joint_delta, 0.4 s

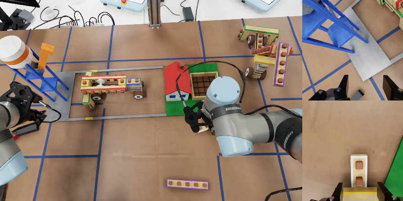R joints 97 -83 126 -134 -94 259, 426 -205 67, 3 -8 -100, 95 32 0, 51. L joints -62 -77 -139 -25 84 61, 461 440 180, 47 13 -87, -48 -79 -38, 54. Camera 192 -19 828, 41 5 -91, 0 -100 -5

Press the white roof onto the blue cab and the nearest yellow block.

R500500500500500500501 L527495514453519477500
